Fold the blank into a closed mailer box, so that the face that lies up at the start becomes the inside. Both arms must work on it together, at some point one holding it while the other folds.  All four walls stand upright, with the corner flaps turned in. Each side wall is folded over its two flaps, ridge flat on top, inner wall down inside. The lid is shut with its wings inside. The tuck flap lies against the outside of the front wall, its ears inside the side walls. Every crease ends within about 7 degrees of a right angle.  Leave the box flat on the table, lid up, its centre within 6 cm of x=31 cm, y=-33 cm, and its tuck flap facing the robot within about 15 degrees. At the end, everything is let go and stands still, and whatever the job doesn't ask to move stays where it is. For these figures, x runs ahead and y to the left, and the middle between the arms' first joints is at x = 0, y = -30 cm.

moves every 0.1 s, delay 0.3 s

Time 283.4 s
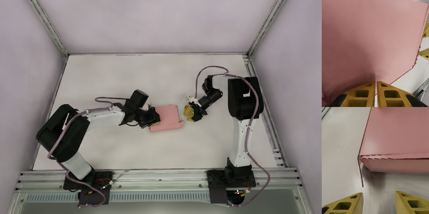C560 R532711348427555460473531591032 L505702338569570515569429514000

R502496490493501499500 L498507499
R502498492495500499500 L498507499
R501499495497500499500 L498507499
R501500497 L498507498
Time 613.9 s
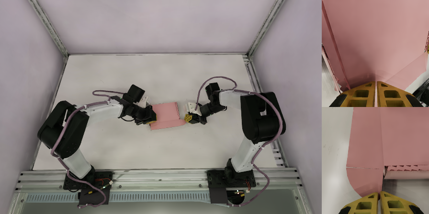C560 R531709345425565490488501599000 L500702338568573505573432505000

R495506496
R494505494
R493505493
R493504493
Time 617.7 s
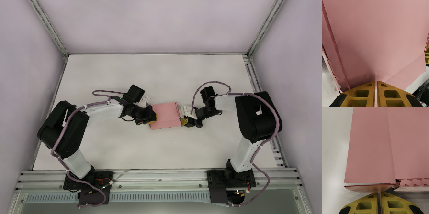C560 R527714343424565489488502599000 L500702338568573505573432505000

hold
hold
hold
R499499501
R499498501
R498498501
R498498500
R498498501
R499498501
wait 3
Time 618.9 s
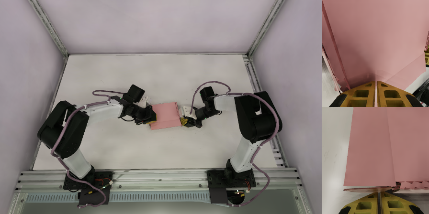C560 R526714343424565489488503599000 L500702338568573505573432505000

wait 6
R502500501
R504501501
R506499501
R508498501
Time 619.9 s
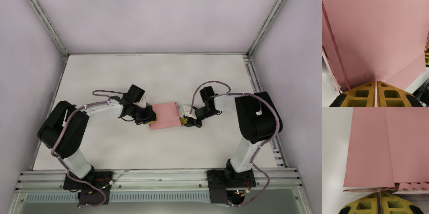C560 R526713343424564490488502599000 L500702338568573505573432505000

R507498500
R506498500
R505498499
R505498498
R505498498
R505498498
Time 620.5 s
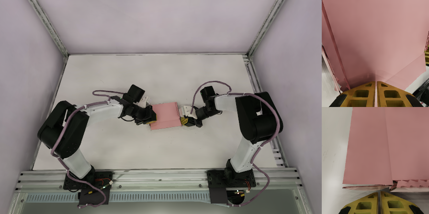C560 R527713343424564490488501599000 L500702338568573505573432505000

R504499499
R502499500
hold
R499499502
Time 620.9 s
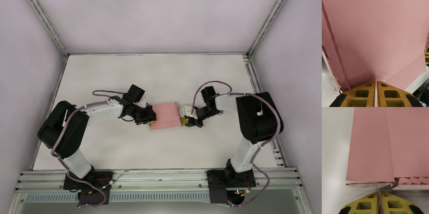C560 R528713343424565490488501599000 L500702338568573505573432505000

R499499503
R499499503
R499499502
hold
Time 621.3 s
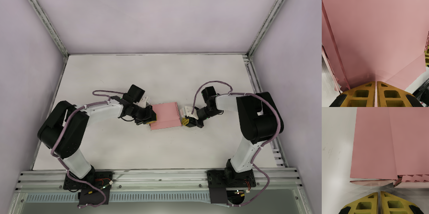C560 R528713342425565489488502599000 L500702338568573505573432505000

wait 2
R502492500
R504483500
R505472501
R505466500
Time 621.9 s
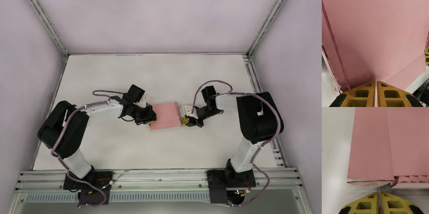C560 R528712343425565489488502599000 L500702338568573505573432505000

R502474496494505500500
R500485492487511499500
R498494490481517498500
R497497490478521498500
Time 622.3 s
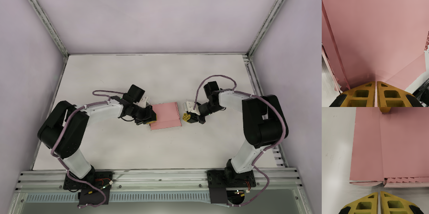C560 R529704345424565492489500599000 L500702338568573505573432505000

R496499489477522498500
R495501490478523498500
R493503493479523497500
R492504496480523497500
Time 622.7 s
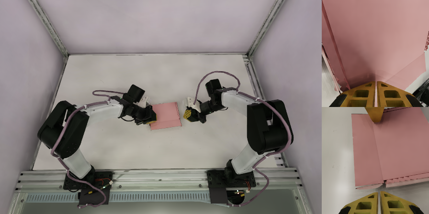C560 R530700343424565494507517598000 L500702338568573505573432505000

R492505499481523497500
R493507500482523496500
R493508500482524496500
R493508501483524495500
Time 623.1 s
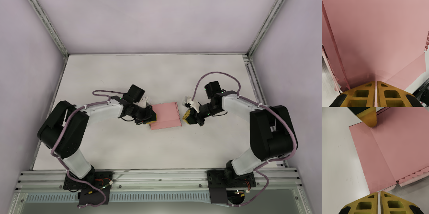C560 R528699339424564496526537589000 L500702338568573505573432505000

R493508502483524495500
R493508504484524495500
R494509504484525496500
R494509504484525496500
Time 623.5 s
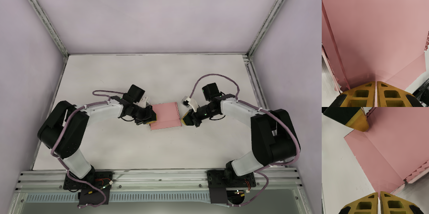C560 R526699337425566498543551575000 L500702338568573505573432505000

R494508504484525496500
R494507505485525496500
R494507505485525496500
R494508505485525495500
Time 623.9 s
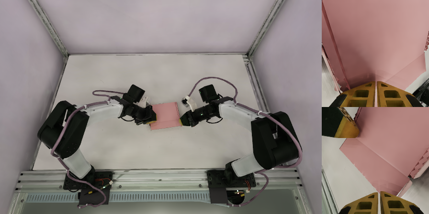C560 R524700335428569501560563549000 L500702338568573505573432505000

R494508505485525495500
R494508505485525496500
R497509506491519497500
R499511507497513498500
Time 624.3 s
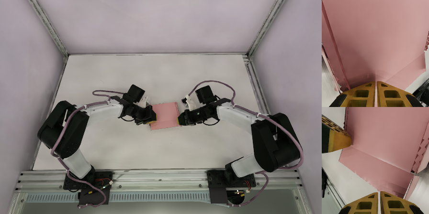C560 R522701333430572502570567526000 L500702338568573505573432505000

R500510507501508498500
R500509506503505498500
R499507506504503498500
R499506506505502498500
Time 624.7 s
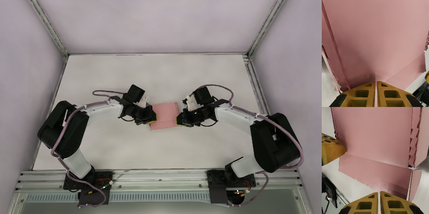C560 R521702332433574503574567505000 L500702338568573505573432505000

R499506505505501499500
R499506505505501499500
R499505505504501499500
R499503506504501499500
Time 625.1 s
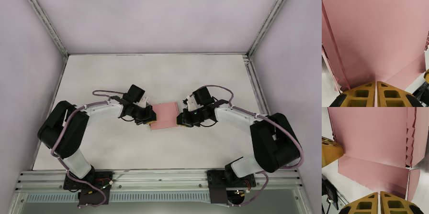C560 R520702333433574504574567504000 L500702338568573505573432505000

R499501505503501500500
R500501503
hold
hold
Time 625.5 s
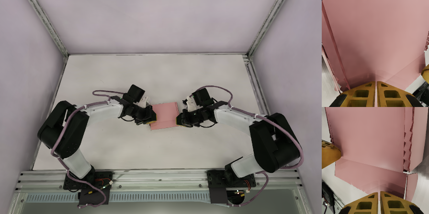C560 R520703334434575508575566505000 L500702338568573505573432505000

hold
hold
R500501498499498500500
R499501497499496500500
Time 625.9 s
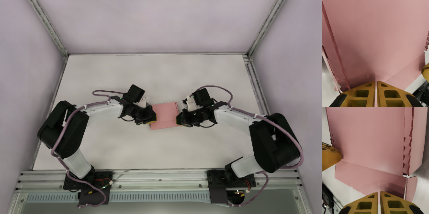C560 R520703334434575508575566506000 L500702338568573505573432505000

R500504496499497500500
R500506496499497500500
R500508496499497500500
R500509495
R499510496
R499509497
R498507498
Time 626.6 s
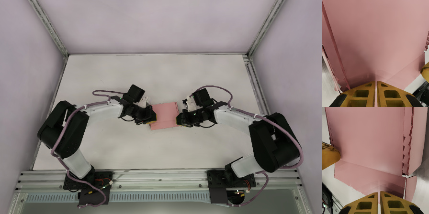C560 R520704334434575508575565506000 L500702338568573505573432505000

R498505498
R498503499
R498503498
R499503498
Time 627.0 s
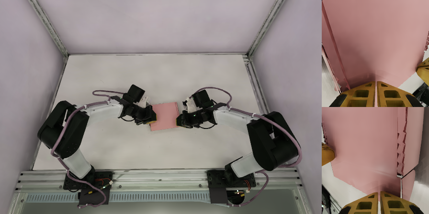C560 R521706334434575507575565506000 L500702338568573505573432505000

R499502498
R499501498
R499500498
R499499498
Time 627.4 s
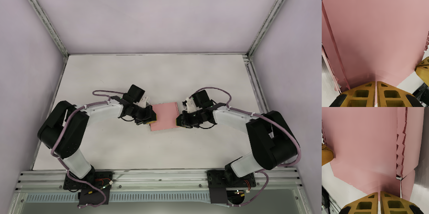C560 R521707334435575507576565507000 L500702338568573505573432505000

R499499499
hold
hold
hold
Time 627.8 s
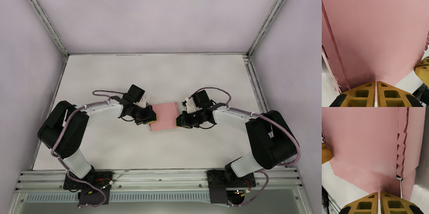C560 R520707333434575506575565508000 L500702338568573505573432505000

hold
R500502500500501500500
R500504500501502500500
R500505501502503500500
